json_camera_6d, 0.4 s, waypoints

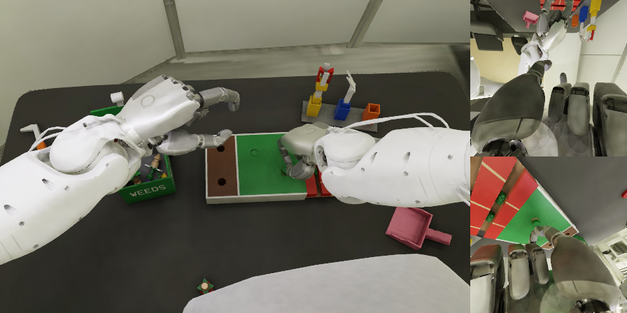R 113 19 773, -13 45 88, 5 89 -45, 0, tips -41 -88 189, -40 -90 188, -28 -73 100, -8 -77 94, 10 -85 84. L -11 -60 576, 79 5 62, 23 -95 -22, 30, tips -50 73 195, -48 111 193, -28 77 99, -7 79 94, 11 86 83. Camera 766, 0 -45 -89
{"right": {"position": [0.113, 0.019, 0.773], "rotation": [0.990, 0.017, 0.141, 0.048, 0.894, -0.446], "gripper": 0.000, "thumb": [-0.041, -0.088, 0.189], "index": [-0.040, -0.090, 0.188], "middle": [-0.028, -0.073, 0.100], "ring": [-0.008, -0.077, 0.094], "little": [0.010, -0.085, 0.084]}, "left": {"position": [-0.011, -0.060, 0.576], "rotation": [-0.572, -0.315, 0.757, 0.233, -0.948, -0.219], "gripper": 0.030, "thumb": [-0.050, 0.073, 0.195], "index": [-0.048, 0.111, 0.193], "middle": [-0.028, 0.077, 0.099], "ring": [-0.007, 0.079, 0.094], "little": [0.011, 0.086, 0.083]}}

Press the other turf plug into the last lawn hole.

{"right": {"position": [0.113, 0.018, 0.774], "rotation": [0.985, 0.033, 0.170, 0.048, 0.890, -0.454], "gripper": 0.000, "thumb": [-0.041, -0.088, 0.189], "index": [-0.040, -0.090, 0.188], "middle": [-0.028, -0.073, 0.100], "ring": [-0.008, -0.077, 0.094], "little": [0.010, -0.085, 0.084]}, "left": {"position": [-0.011, -0.060, 0.576], "rotation": [-0.572, -0.315, 0.757, 0.233, -0.948, -0.218], "gripper": 0.033, "thumb": [-0.050, 0.073, 0.195], "index": [-0.048, 0.111, 0.193], "middle": [-0.028, 0.077, 0.099], "ring": [-0.007, 0.079, 0.094], "little": [0.011, 0.086, 0.083]}}
